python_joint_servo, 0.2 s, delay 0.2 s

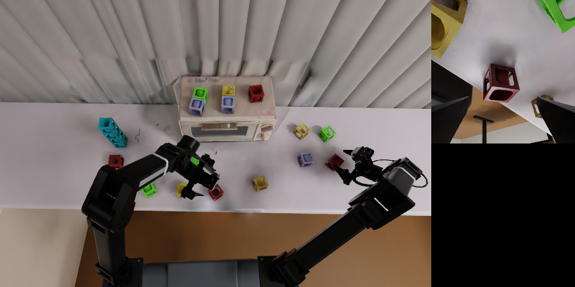R joints -56 157 125 -72 -60 -108, 383 -544 65, 63 58 -51, -69 73 -2, 83. L joints -32 118 72 -37 30 93, 287 -20 76, -20 -51 -84, 85 -51 11, 84. Camera 56 -47 960, 41 -1 -91, -1 -100 0
right.servo_j([-0.973, 2.742, 2.187, -1.265, -1.045, -1.885])
right.gripper.move(0.083)
left.servo_j([-0.555, 2.060, 1.255, -0.648, 0.531, 1.620])
left.gripper.move(0.084)

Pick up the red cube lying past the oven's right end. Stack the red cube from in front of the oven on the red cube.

right.servo_j([-0.977, 2.749, 2.196, -1.291, -1.052, -1.892])
right.gripper.move(0.084)
left.servo_j([-0.614, 2.167, 1.425, -0.848, 0.506, 1.766])
